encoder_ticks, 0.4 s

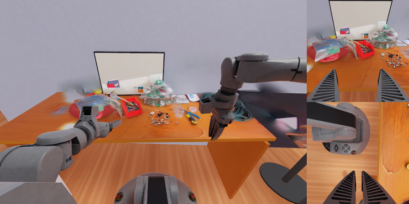R joints 14 -68 -104 -124 8 -55 78, 191 -268 130, 0 0 -100, 100 0 0, 18. L joints 104 1 -5 -160 -3 79 -3, 252 247 171, 88 -1 -48, 0 -100 1, 119. Base. Camera -240 24 575, 86 -1 -50, -1 -100 1
2204,1269,868,636,2144,1428,2939,18,3228,2061,1986,224,2009,2951,2018,119,0,0,2048

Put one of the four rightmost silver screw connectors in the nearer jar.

2204,1269,869,636,2143,1428,2939,19,3228,2060,1987,225,2009,2951,2018,119,19,5,2048
